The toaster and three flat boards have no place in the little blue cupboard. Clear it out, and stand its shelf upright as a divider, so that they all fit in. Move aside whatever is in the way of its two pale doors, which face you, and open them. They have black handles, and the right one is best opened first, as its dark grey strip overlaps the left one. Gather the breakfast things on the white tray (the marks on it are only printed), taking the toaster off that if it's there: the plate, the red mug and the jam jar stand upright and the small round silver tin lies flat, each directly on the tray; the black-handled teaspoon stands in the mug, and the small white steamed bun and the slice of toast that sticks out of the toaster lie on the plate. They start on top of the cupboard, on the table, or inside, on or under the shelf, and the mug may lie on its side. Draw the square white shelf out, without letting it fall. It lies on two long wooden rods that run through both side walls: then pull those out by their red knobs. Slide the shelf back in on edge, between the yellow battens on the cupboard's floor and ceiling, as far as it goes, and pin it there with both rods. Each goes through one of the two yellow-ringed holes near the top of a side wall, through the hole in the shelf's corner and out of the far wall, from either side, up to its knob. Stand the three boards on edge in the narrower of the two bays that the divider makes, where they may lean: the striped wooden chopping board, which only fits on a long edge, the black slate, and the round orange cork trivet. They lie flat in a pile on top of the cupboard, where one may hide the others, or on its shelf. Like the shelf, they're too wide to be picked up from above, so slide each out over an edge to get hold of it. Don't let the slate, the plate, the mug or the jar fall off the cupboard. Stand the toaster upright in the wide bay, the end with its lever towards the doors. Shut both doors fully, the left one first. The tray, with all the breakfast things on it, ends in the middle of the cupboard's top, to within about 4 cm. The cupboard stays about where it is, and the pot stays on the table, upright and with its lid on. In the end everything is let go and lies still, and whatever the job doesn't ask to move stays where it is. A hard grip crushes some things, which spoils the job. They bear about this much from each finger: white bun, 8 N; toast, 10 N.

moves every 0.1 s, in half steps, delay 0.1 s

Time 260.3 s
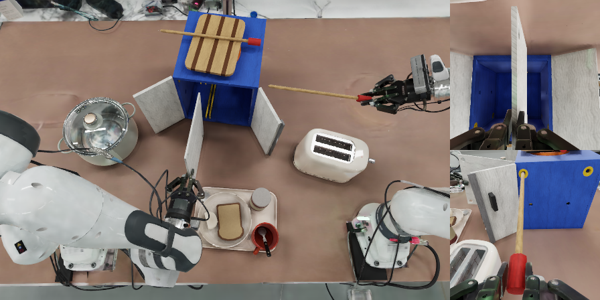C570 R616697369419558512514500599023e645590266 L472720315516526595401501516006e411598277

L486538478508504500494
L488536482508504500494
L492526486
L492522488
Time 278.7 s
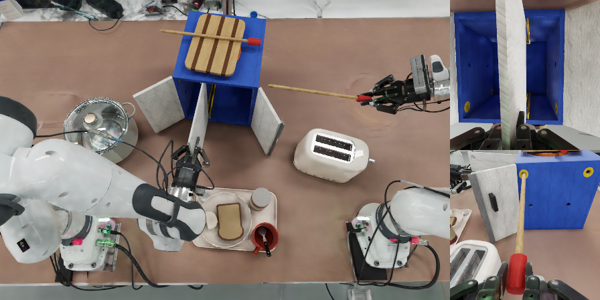C570 R616697369419557512514500599023e645590266 L477709341519507598402500519006e410598283

L504498504
L504498500
L504498498
L504500498
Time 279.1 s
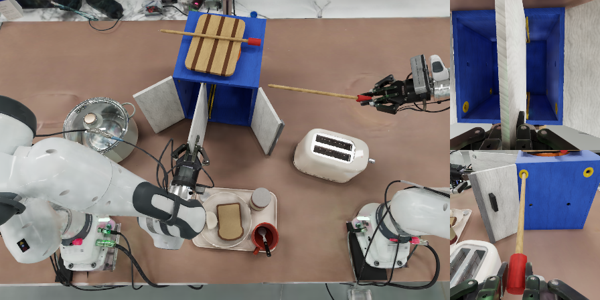C570 R616697369419557512514500599023e645590266 L477708342518507598402500518006e410598283

L504500498
L504500498
L502500496
hold
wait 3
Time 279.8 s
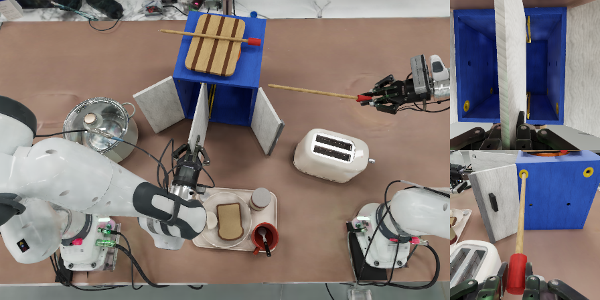C570 R616697369419557512514500599023e645590266 L478708342519507598402501519006e410598283

hold
L498506500502500500494
L498512500506500500494
L498516500510500500494
L498522502512500500494
L500528502512500500494
L502534504512500500494
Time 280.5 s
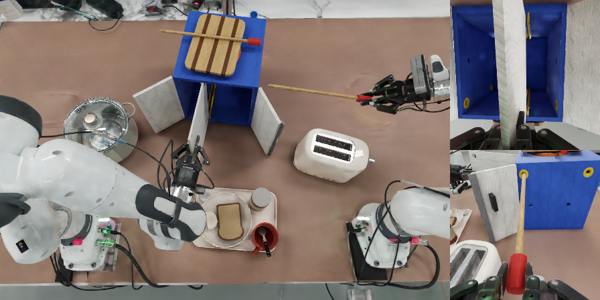C570 R616697369419557512514500599023e645590266 L477708341519502598402501519006e413600284

L504536506512498500494
L504536506512498500494
L504532504508498500494
L502528504
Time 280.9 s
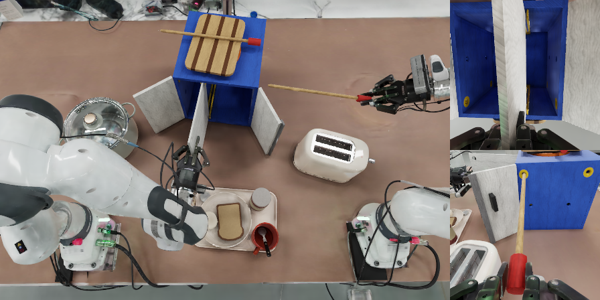C570 R616697369419557512514500599023e645590266 L477710342518497598402500518006e418603287

L502522502
L502518504
L500516504
L500518502
